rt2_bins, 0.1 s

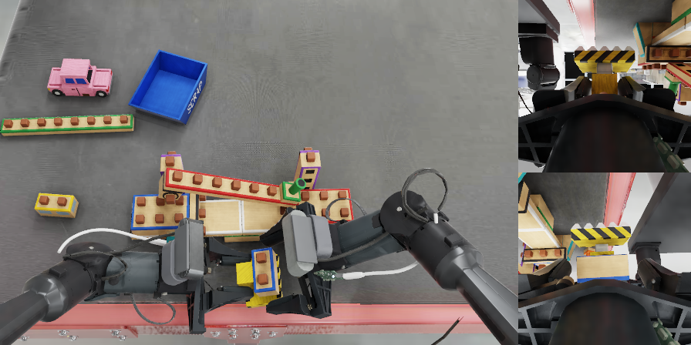R 198 -57 135, -7 74 -67, -100 -4 6, 83. L 198 -11 114, 3 -94 -33, 100 3 0, 31. Camera -6 -4 840, 46 -5 -88, -4 -100 3

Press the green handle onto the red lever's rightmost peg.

0 131 124 131 129 127 117 3 129 129 128 131 128 135 255
